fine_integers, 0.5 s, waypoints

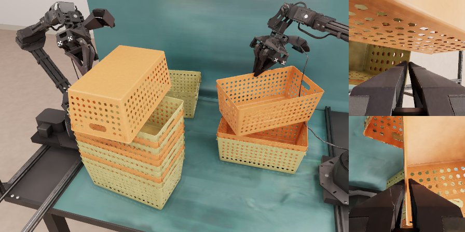R 156 -126 286, -32 32 -89, -83 -55 10, 2. L -139 306 386, -58 -53 -62, -71 -4 71, 0. Camera -789 -166 807, 75 26 -60, 30 -95 -4
15647,-12644,28621,-25746,14198,6696,169,-13942,30554,38622,17881,-13527,-2048,0

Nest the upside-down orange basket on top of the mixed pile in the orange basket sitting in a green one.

16220,-15710,30775,-22233,18482,6232,0,-13944,30578,38639,17866,-13533,-2048,0
